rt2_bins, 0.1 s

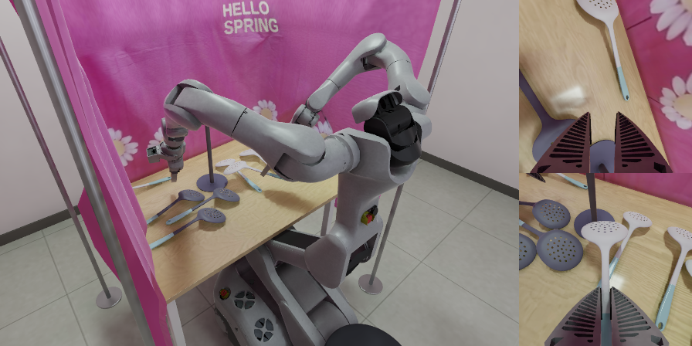R 492 -67 101, 44 21 -87, 48 -88 2, 15. L 715 256 111, 47 -8 -88, 82 -33 47, 42. Camera -391 696 897, 63 -53 -57, -64 -77 0

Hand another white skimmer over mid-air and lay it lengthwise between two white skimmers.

0 131 124 126 129 128 119 255 136 138 126 128 122 133 162
